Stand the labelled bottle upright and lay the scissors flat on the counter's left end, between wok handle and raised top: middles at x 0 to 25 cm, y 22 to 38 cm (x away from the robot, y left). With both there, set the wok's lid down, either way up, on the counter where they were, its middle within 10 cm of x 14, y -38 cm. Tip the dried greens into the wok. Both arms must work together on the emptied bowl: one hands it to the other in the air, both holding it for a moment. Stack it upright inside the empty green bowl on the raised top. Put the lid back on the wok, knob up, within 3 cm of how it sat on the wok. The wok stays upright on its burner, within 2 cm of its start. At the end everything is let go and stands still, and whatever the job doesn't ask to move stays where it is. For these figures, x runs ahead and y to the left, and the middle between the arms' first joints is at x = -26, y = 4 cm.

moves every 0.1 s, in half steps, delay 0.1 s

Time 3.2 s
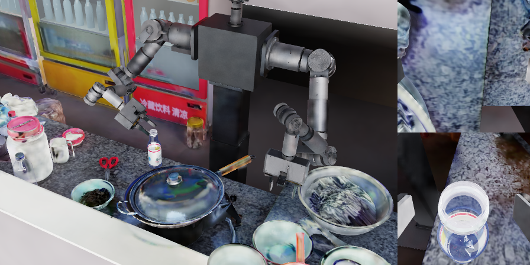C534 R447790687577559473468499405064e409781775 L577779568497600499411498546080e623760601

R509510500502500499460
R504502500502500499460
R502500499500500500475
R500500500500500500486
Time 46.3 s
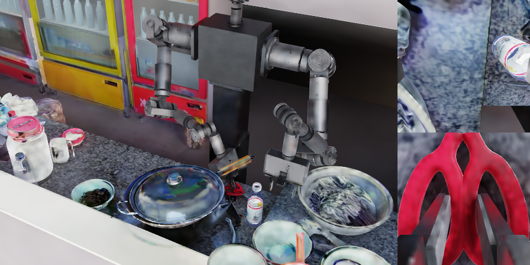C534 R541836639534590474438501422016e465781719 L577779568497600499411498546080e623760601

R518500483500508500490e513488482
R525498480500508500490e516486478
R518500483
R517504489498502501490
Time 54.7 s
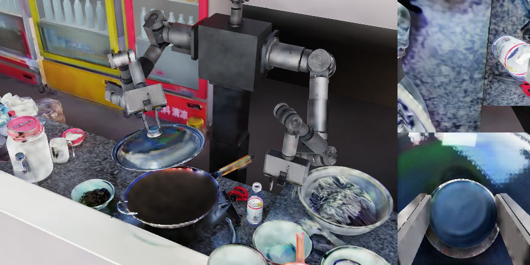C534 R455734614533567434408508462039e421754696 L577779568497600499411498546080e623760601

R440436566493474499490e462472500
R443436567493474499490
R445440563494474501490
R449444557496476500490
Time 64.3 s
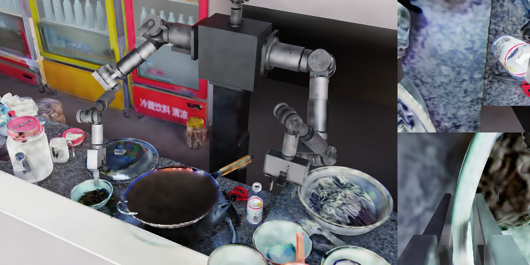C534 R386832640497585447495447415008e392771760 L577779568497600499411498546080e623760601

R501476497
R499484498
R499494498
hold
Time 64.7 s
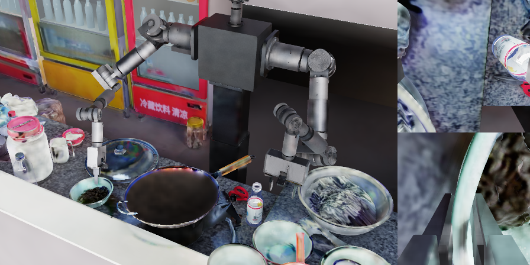C534 R386829640498585447495447415008e392771760 L577779568497600499411498546080e623760601

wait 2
R500492500
R500482500
R500456500500492500492
R501432502500484500492
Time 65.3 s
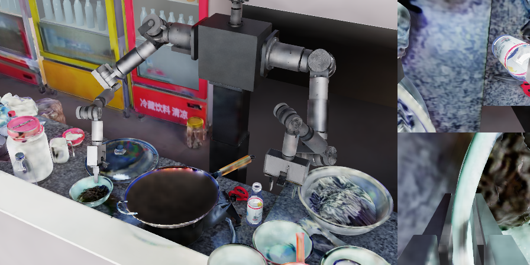C534 R387825640499585447497447415008e390769760 L577779568497600499411498546080e623760601

R497404504499474503492
R498386505499466503492
R503378494499468503492
R511380487499470503492
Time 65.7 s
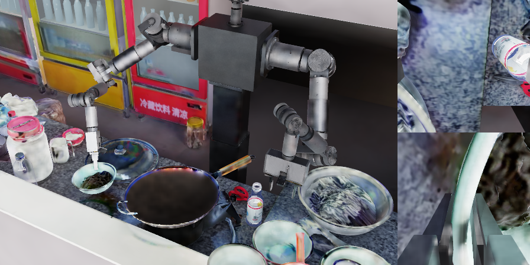C534 R388807642509585449514448416008e384763757 L577779568497600499411498546080e623760601

R530388468496474505492
R544396454497478506492
R561412440498482510492
R570422427497486511492
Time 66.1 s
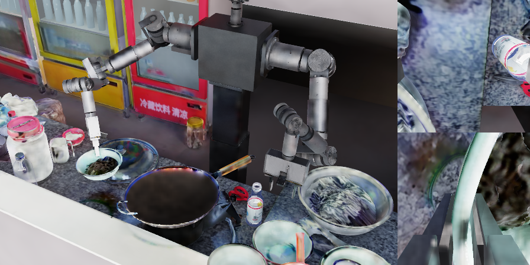C534 R396784634514586451532449420008e381755742 L577779568497600499411498546080e623760601

R576428425497486511492
R577430427497488511492e545484390
R579432426497488511492e558486387
R587432426498488508492
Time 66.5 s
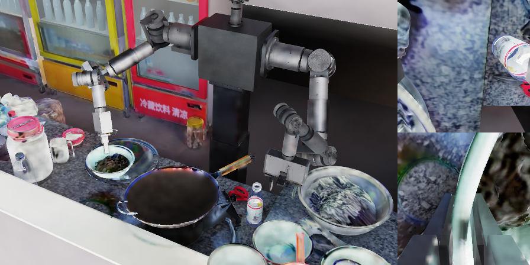C534 R410771620511587452542452423008e387749721 L577779568497600499411498546080e623760601

R586432427498488508492
R581432427497488511492
R579432428497488511492e582466399
R579430428498488510492e623484396
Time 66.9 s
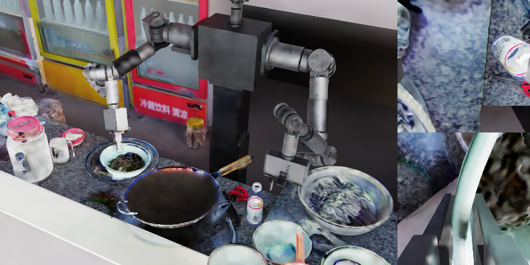C534 R424758606507587451552455427008e400742701 L577779568497600499411498546080e623760601

R586438436498488505492
R583446442498488505492
R550468466499494503492
R533488489
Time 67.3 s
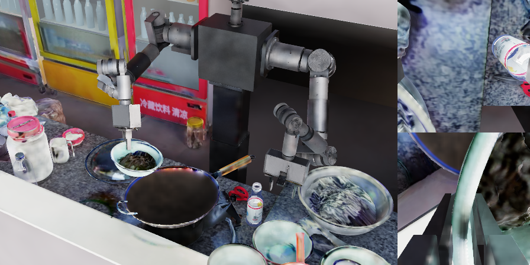C534 R436748595506587451558457431008e419739686 L577779568497600499411498546080e623760601

R506500499
hold
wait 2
R502506499497500511492
R503514496494500523492
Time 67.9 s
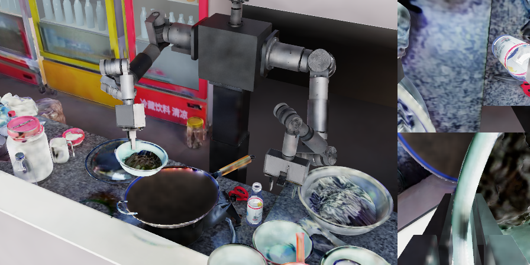C534 R438748594504587450559458431008e424740685 L577779568497600499411498546080e623760601

R506518494495498532492
R508520494494498535492e541528501
R510520493492500536492e549534503
R519520492491500534492
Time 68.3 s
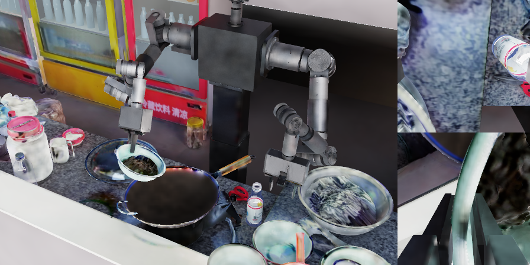C534 R437750593484583447568469433008e427743685 L577779568497600499411498546080e623760601

R514522492492498536492
R511522494493498538492
R511520494493500538492e538534512
R510520493494500535492e543536513
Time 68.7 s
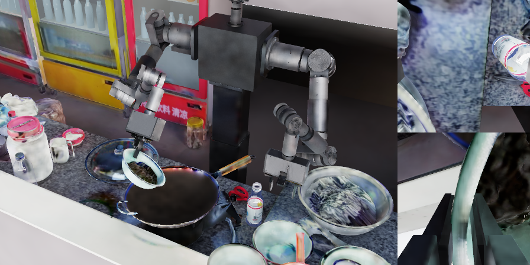C534 R439755591463572442574485434008e432748687 L577779568497600499411498546080e623760601

R516516496498498517492
R510514497497498520492
R504514495494500528492
R508514498496500522492e527526513
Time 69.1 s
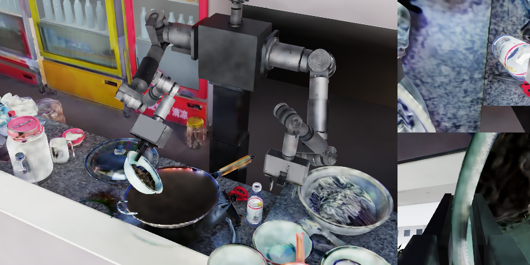C534 R440757590450562439576497435008e437753689 L577779568497600499411498546080e623760601

R507512496495500525492e531528515
R512514496494498528492
R510512497497498520492
R502496499496500522492
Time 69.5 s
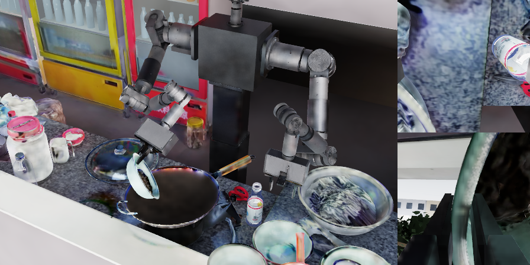C534 R441760589440550437575509435008e441758691 L577779568497600499411498546080e623760601

R500480500492500532492e515514508
R502476499492500536492e517516511
R505480502494500535492
R504480500493500533492
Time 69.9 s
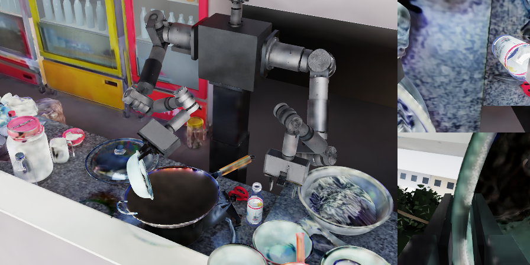C534 R441756589429529435571525434008e443760692 L577779568497600499411498546080e623760601

R502480499495500532492
R500490500496500518492e514518513
Re515518515
R501506502
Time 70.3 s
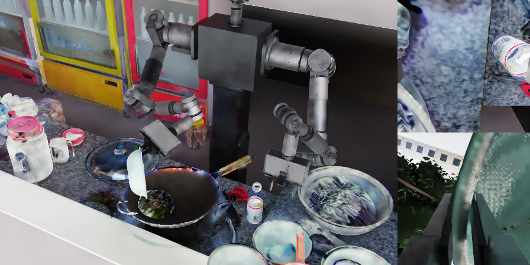C534 R441751588426515434566532433008e444761693 L577779568497600499411498546080e623760601

hold
hold
hold
hold
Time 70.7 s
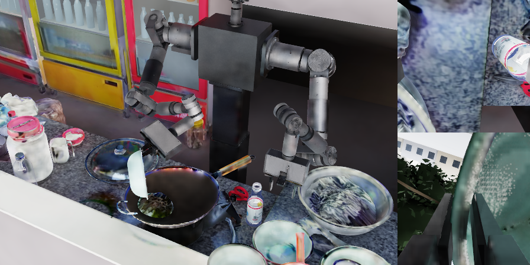C534 R441753589426516435567532433008e445762694 L577779568497600499411498546080e623760601

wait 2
R504504500500498496492e498500501
R516518496499496485492e498500501
R531534495495494469492e500500500
R547546495492492455492e500500500
